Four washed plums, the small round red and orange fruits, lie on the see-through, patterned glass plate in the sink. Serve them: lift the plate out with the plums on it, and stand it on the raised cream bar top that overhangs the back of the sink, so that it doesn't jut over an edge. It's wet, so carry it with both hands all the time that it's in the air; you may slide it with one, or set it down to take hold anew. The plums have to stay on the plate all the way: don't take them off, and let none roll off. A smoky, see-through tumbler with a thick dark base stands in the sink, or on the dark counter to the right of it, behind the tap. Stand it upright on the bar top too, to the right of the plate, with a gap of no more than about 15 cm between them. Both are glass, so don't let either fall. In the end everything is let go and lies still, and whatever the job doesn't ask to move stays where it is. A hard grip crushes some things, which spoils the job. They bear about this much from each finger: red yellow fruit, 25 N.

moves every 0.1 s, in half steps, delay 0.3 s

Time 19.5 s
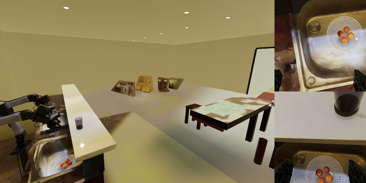C514 R332639511552564557558522422065 L281646558543589510538492408084

R448672507483512558489 L533600466466398493489
R477694507481514551489 L536604464463400494485
R495706506480514544494 L538608460462400496490
R508706501481512537495 L538610464466406493487
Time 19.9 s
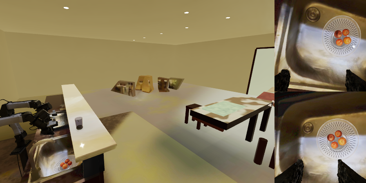C514 R316659510528583549546534418041 L283663551535593511571481432065

R519700497482510529500 L541610468471410491492
R534688498486506522500 L541614477479418488492
R545678494485504518500 L543616482485426484495
R550668477484502515500 L542622486491436481500
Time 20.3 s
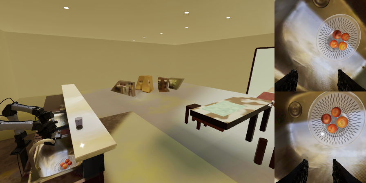C514 R314689511512591540534533412031 L286682543528596508593475472048

R548662462482500516500 L540624489497444477500
R546640446480498515500 L537628490502450477500
R546624433480496515500 L537628490504452477500
R541604429480494515500 L532620492505456480500
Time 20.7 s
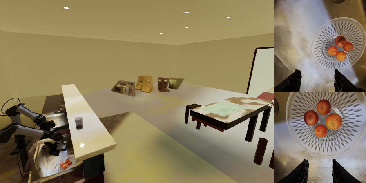C514 R320716510505595532529530409031 L288703538526596510596473506041

R536594424480494515500 L527610493505460480500
R524580436482496516500 L523584497505468485500
R511568446484496515500 L522566499503476488500
R496550461487498514500 L511538505504486495500
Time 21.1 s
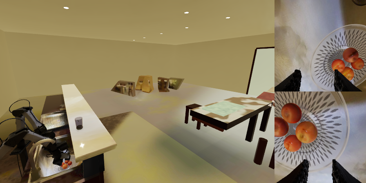C514 R328734502500596526528525407031 L289726535526595515593471524041

R485538471487500514500 L499522508504494502500
R482530477488500512500 L494510508505498502500
R482530477488500512500 L492508507505498502500
R482530477487500514500 L490508507506498505500
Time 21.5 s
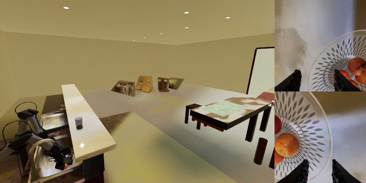C514 R333740498500597525528524407031 L291736534528594518589468533041

R480530476487500514500 L490508508506498505500
R480530476487500514500 L488510508506498507500
R477530472487500514500 L488510508506498507500
R477520474488500512500 L489508506505498504500
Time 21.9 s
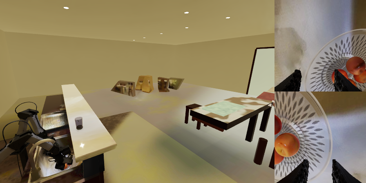C514 R334740498500597525528524407031 L292736533529594517588467533041

R485508480491500509500 L494504504
R492500488496500505500 L497500503
R500498491 L497502503
R501500494 L497502503
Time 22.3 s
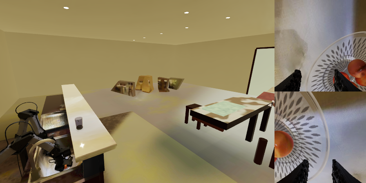C514 R331744497495597522527522406031 L291737534528594519589467533041

R500500496 L497502501
hold
hold
hold
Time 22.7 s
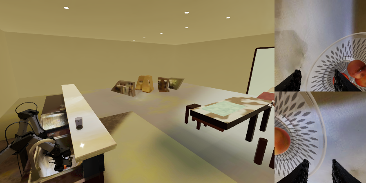C514 R331744496494598520526521406031 L291737534528594520588467533041

R507504508507496499500
R514508513513490499500
R518522519522484501505
R522534525529480504505
R516542527533480509507
R513542530533480510500
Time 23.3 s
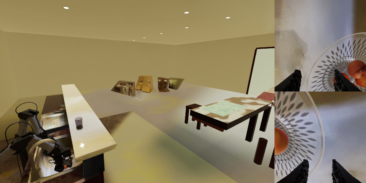C514 R332744495493598521529522407031 L291737534528594520588467533041

R509526528525486507500
R507512529518494504500
R499498526513496501500
R498494523511498500500
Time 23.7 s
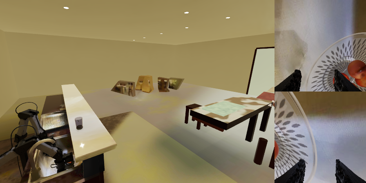C514 R334752495487595528534531411039 L291737534528594520588467533041

R496496523510498502500
R496496523510498502500
R497496521510498502500
R495496522510498502500
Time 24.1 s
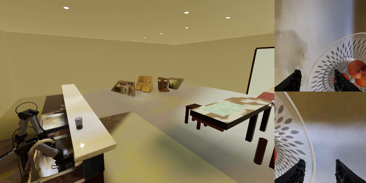C514 R335753496487594530535533413039 L291737534528594520588467533041

R494498517508498501500
R497500512506500501500
R499502506
R500502504
hold
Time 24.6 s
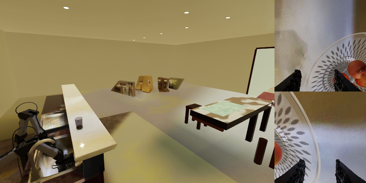C514 R335752497486593533535536414039 L291737534528594520588467533041

hold
R496504498
R495504498
R495504496
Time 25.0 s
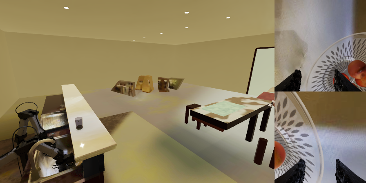C514 R336752498486593535535538414039 L291737534528594520588467533041

R494504495
R495504498
R495502498
hold
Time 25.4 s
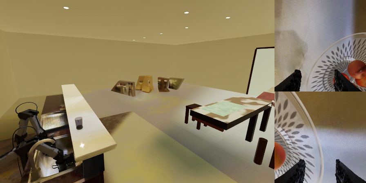C514 R336752498487593535536538414039 L291737534528594520588467533041

hold
hold
hold
R500500504
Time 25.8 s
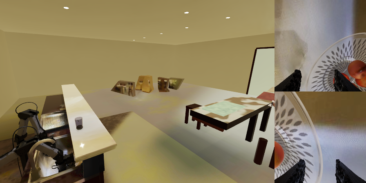C514 R335753498486593535535538414039 L291737534528594520589467533041

R500500511
R497502521501502498500
R496502529503502499500
R494502537507502499500
R492502542510502502500
R491500549514502502500
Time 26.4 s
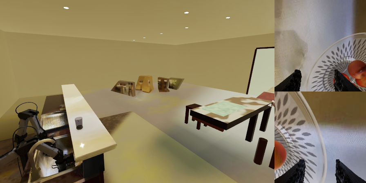C514 R334753499486593535535538414039 L291737534528594520589467533041

R487498558520502505500
R482492569524498506500
R478490578527498508500
R476488583529496509495
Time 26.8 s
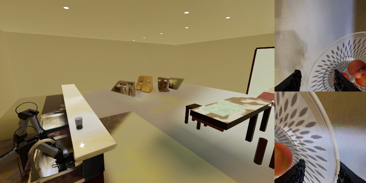C514 R332754503486592536533539414039 L291737534528594520589467533041

R475488585529496509495
R475488585529496509500
R477486584530496507500
R478486582530496507500
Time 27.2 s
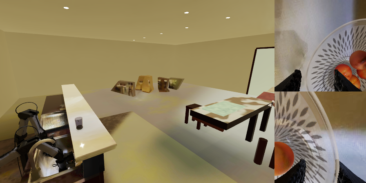C514 R330754509483589543531546417036 L291737534528594520589467533041

R481484581530496507500
R485484572530496507500
R488480565528496506500
R495478535523494504500
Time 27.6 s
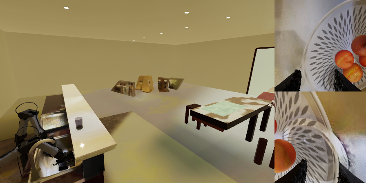C514 R325754518479584550529554421035 L291737534527594520589467533041

R498476510519490502500
R504476486514490502500
R510476467510490502500
R518476460509494500500
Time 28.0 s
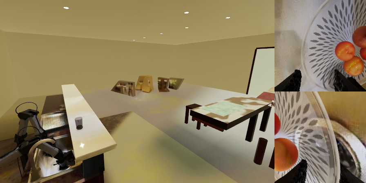C514 R323754522476580555527560425035 L291737534527594520589467533041

R527476455507496499500
R525476469505498498500
R524476487504500495500
R520478494
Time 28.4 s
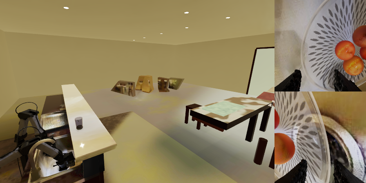C514 R323754519474578557528563428035 L291737534527594520589467533041

R520478494
R520478494
R520478494
R520478494
R519478493
R518478495
R518480495
R513482499
